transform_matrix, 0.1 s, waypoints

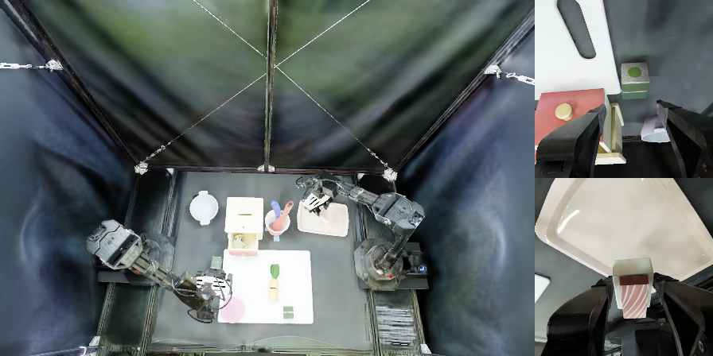R 206 -238 81, -23 -19 -96, 65 -76 -1, 35. L -53 188 85, 48 -2 -88, 5 100 0, 51. Camera -212 11 1236, 44 -1 -90, 2 -100 2
right matrix: 0.727 0.648 -0.226 0.206 0.621 -0.762 -0.186 -0.238 -0.293 -0.005 -0.956 0.081; gripper: 0.035
left matrix: -0.878 0.053 0.476 -0.053 0.048 0.999 -0.023 0.188 -0.477 0.003 -0.879 0.085; gripper: 0.051

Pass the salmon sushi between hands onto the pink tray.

right matrix: 0.730 0.647 -0.219 0.216 0.621 -0.763 -0.182 -0.240 -0.285 -0.004 -0.959 0.063; gripper: 0.021
left matrix: -0.868 0.058 0.493 -0.049 0.063 0.998 -0.007 0.198 -0.493 0.025 -0.870 0.071; gripper: 0.050
